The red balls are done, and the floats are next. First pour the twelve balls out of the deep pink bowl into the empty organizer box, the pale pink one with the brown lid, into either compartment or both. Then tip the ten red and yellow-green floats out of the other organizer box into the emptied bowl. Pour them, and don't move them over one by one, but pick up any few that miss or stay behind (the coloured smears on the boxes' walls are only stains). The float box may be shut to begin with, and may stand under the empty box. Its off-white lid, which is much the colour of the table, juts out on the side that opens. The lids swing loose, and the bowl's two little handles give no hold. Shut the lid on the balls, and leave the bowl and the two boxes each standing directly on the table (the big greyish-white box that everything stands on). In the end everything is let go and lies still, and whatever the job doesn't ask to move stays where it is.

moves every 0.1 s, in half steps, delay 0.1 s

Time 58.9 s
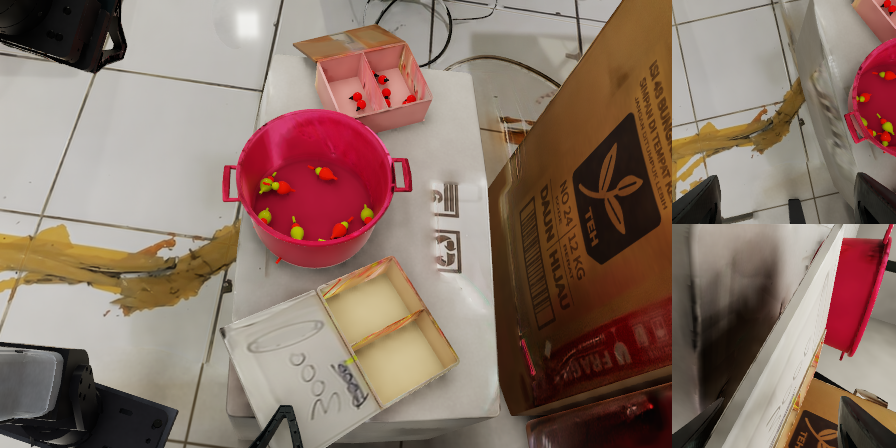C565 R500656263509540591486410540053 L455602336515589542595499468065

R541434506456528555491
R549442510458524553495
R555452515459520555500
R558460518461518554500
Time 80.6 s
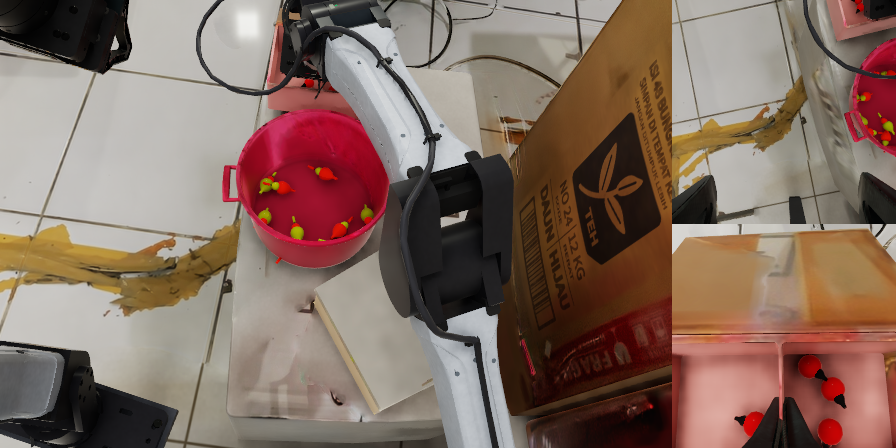C565 R509656385507580559600498491002 L456601336513590542595500470069

hold
R498506501
R497506500
R498506501
R498506501
R498506501
R498506501
R498506501
R498504501
R498504501
R498510501
R497514500
R497526500
R499538498
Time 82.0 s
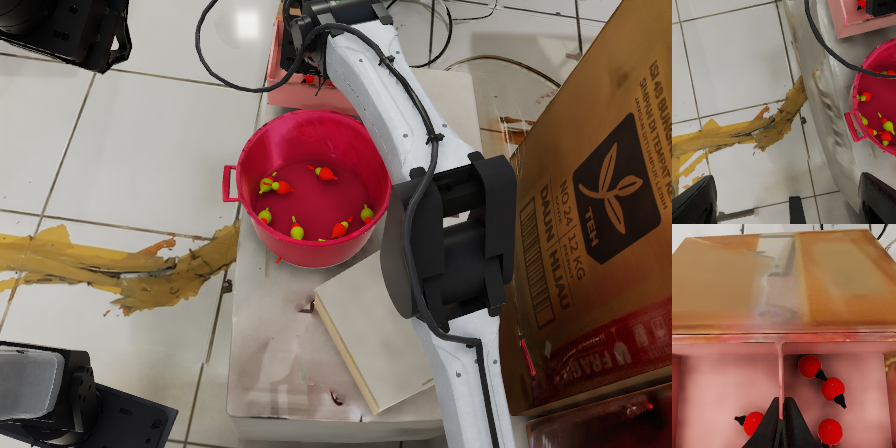C565 R509654386507580560600498491002 L456601336513590542595500470069

R500550497
R502554496
R500538500
R497530502
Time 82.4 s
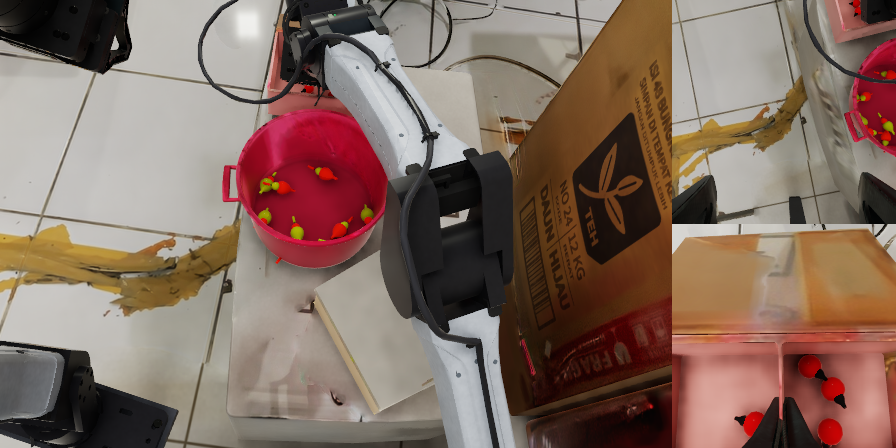C565 R509660385507580559600498491002 L456601336513590542595500470069

R498524501
R499524498
R502524496
R501524494
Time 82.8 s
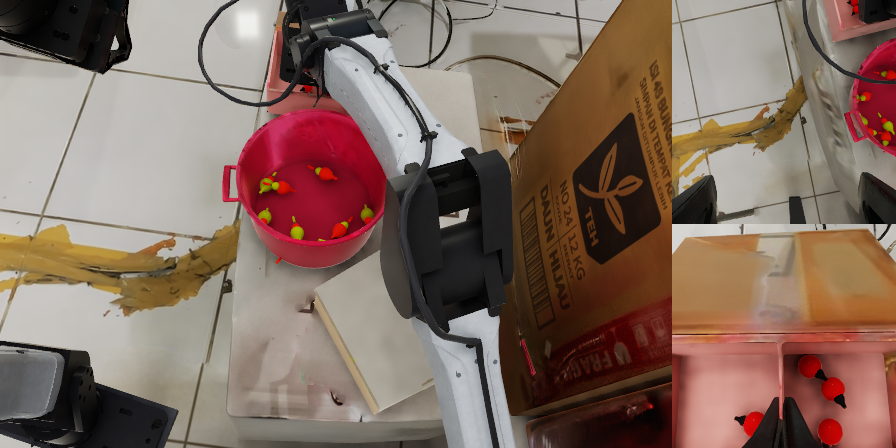C565 R509660386506579561600499491002 L456601336513590542595500470069

R501524494
R501524494
R501520494
R502516496
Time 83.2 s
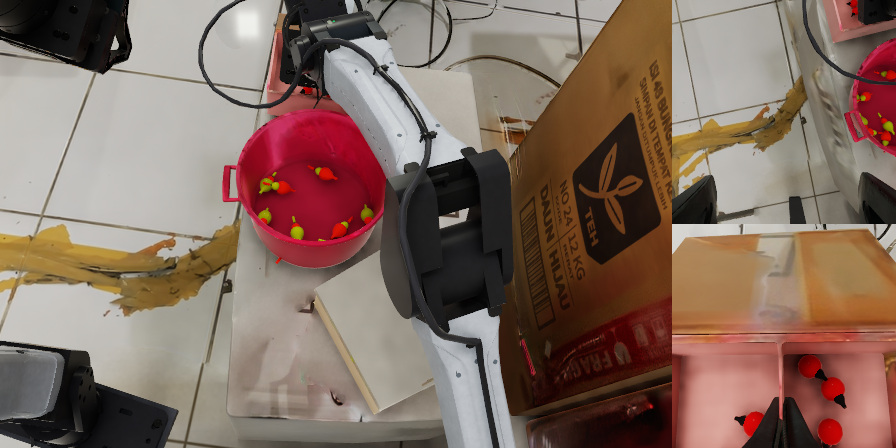C565 R509661386507579560600499491002 L456601336513590542595500470069

R500512497
R499506498
R497504500
R500504500
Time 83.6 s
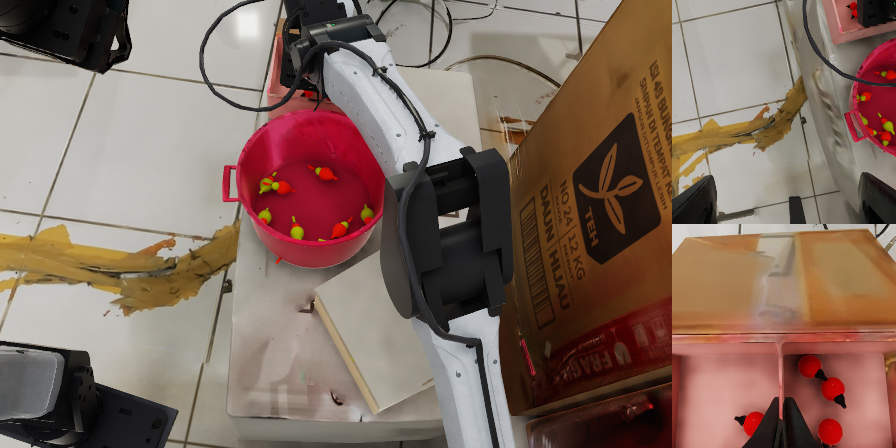C565 R509662386507580560600498491002 L456601336513590542595500470069

R500504500
R500504500
R499504498
R500504500
R500504500
R500504500
hold
hold
R500504500
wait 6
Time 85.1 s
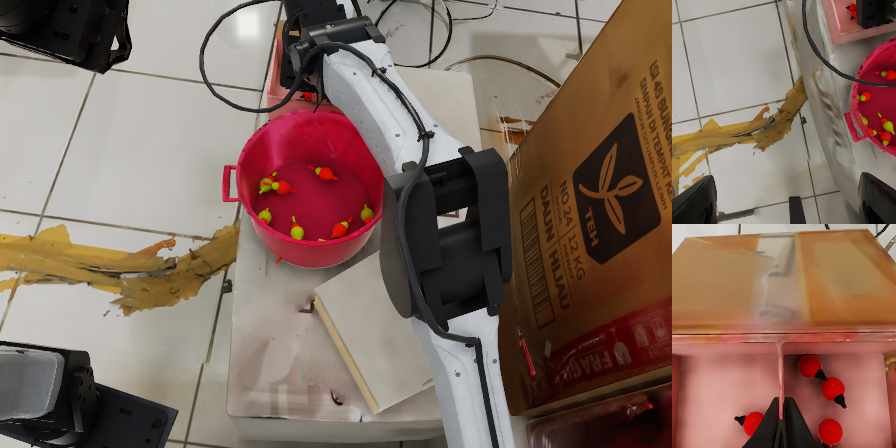C565 R509663386507580559600498491002 L456601336513590542595500470069

hold
R497496500500500500539 L504514515498496491500
R494496499500500500539 L509526531499494483500
R493496498500498500524 L522556564494486464496
R493502495 L529584592491476446500
R494496487 L537600618487472431495
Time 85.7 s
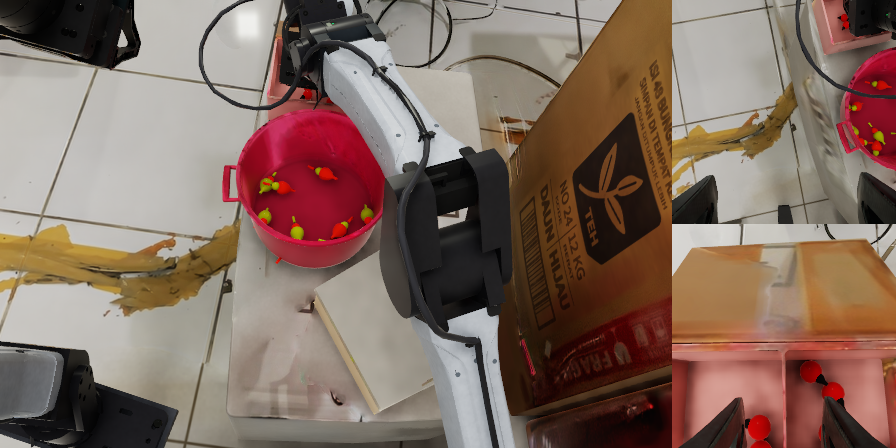C565 R509662386506579560600499491039 L458605340520589542596491472067

R494486479 L545606632485470423500
R496458460 L549598640485472420500
R499428440 L552592640484472418500
R518380432501502502500 L552590637481476418495
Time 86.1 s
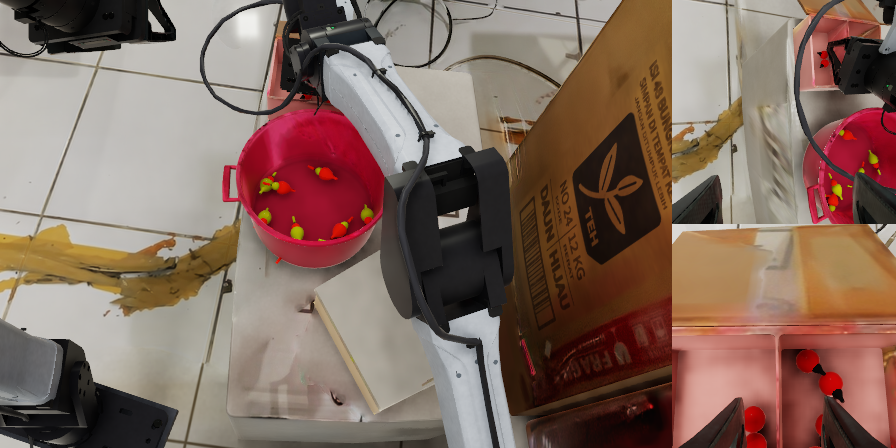C565 R510664383507581558600497491039 L463622358543582537590458490064

R538344435505504503500 L551592633477478419495
R567338430502508503500 L549592630471480418495
R591356421496510501500 L547590628470482419500
R609380409489512499500 L544580631468486421500
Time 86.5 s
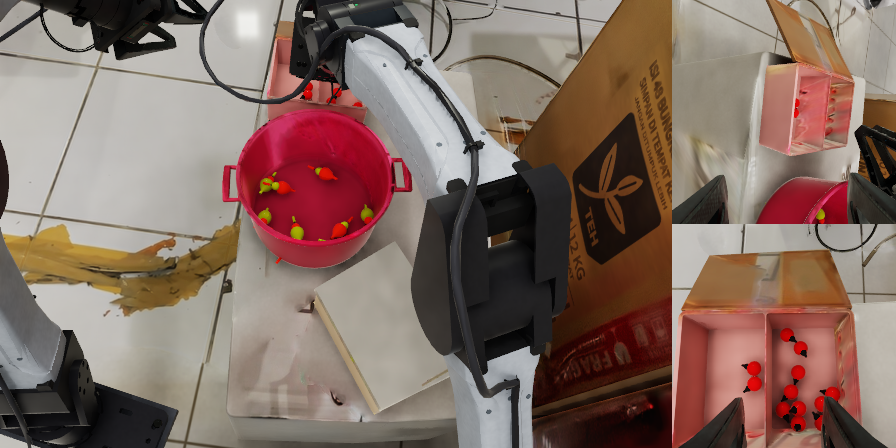C565 R514642376506579561600500491039 L471640377566567532569428509058

R615398397486512498500 L543572629468490424500
R607408380483510498500 L541572623463496424495
R597408371483506498500 L538578613459500428495
R588412362484506500500 L539576592459502435500
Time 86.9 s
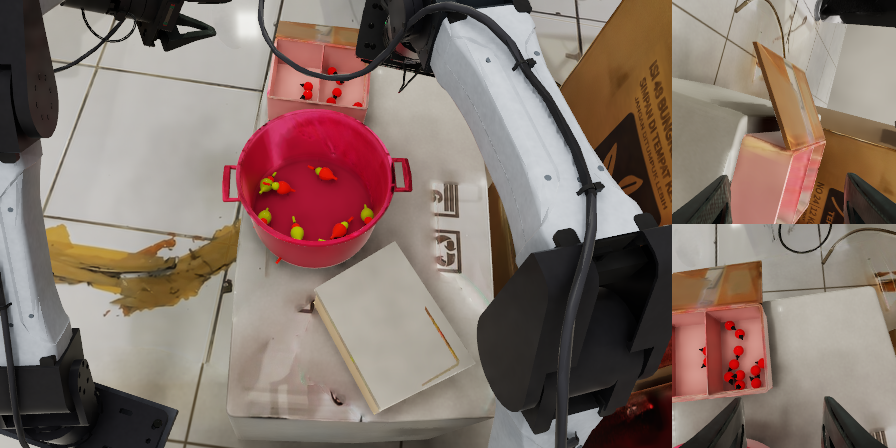C565 R530625366510580560598500483039 L476653397582549529543413524056

R584418355484506500500 L540574570461506444500
R580430343484506500500 L547564540468506459500
R576438338483506501500 L551558523478506472500
R569448332483506501500 L551546503484506482500
